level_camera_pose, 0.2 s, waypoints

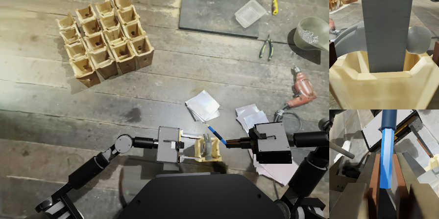R 244 628 73, -86 51 0, 35 58 73, 8. L 159 772 73, 99 12 -8, -8 0 -100, 73. Camera 945, 3 96 29, 100 -3 0
R561657268414551500535558573008 L540693268599512492492500400073

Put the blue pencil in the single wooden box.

R561657268414552500548579538004 L540693268599512492492500400074
